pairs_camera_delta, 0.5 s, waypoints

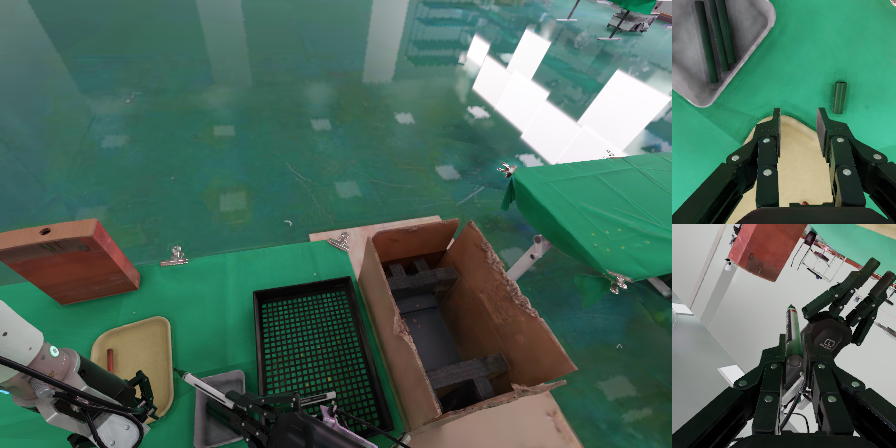R -170 290 486, -91 -31 29, -36 92 -17, 13. L -350 362 542, 7 72 69, -56 60 -57, 29. Camera 778, 7 -65 -75

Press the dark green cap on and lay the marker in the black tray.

R: position x=+0 y=+3 z=+0 rotation rx=+21.3 ry=+7.3 rz=-7.2 grip=-13 | L: position x=-25 y=+45 z=+6 rotation rx=-2.2 ry=+2.6 rz=-0.3 grip=+1
